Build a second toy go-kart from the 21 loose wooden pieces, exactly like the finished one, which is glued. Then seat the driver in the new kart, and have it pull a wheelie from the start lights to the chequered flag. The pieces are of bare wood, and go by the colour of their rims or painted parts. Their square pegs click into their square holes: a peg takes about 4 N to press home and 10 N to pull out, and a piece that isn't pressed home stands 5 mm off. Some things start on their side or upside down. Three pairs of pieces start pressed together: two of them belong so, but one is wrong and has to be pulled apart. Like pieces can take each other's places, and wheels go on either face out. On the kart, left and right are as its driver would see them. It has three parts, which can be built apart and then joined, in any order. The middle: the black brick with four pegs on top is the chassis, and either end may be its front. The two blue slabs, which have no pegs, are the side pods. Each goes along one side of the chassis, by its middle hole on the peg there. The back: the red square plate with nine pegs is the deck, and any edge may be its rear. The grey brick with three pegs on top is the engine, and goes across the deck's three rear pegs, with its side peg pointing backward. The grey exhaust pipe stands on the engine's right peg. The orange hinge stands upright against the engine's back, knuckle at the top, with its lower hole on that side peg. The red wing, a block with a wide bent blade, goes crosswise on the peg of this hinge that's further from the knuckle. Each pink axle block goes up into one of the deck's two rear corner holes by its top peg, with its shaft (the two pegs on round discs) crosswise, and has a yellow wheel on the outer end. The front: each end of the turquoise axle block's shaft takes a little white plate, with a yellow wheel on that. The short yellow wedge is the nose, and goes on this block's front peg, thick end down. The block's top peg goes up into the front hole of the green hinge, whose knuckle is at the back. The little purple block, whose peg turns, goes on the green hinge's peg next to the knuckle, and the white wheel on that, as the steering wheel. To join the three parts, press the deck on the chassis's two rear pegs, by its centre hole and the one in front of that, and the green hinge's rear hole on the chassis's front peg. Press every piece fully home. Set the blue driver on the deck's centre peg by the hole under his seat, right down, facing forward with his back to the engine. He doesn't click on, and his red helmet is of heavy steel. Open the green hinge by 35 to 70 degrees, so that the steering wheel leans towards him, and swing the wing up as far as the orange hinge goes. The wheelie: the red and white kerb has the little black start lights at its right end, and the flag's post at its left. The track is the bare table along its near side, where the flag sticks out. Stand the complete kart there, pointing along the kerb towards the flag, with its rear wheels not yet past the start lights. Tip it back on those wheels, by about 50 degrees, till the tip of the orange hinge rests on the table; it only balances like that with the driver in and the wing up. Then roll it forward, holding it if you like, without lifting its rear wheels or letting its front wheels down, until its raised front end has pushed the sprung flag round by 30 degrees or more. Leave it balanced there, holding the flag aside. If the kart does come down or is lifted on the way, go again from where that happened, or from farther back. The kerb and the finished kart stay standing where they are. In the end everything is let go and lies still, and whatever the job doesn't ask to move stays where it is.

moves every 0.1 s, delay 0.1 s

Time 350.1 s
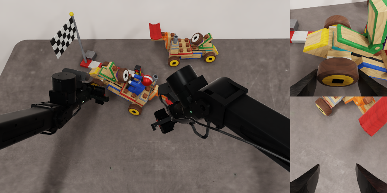C554 R522642331476590535589506546049 L462655373533551579594492466051

L515473495
L514476494
L512481494
L509486495
L505491497
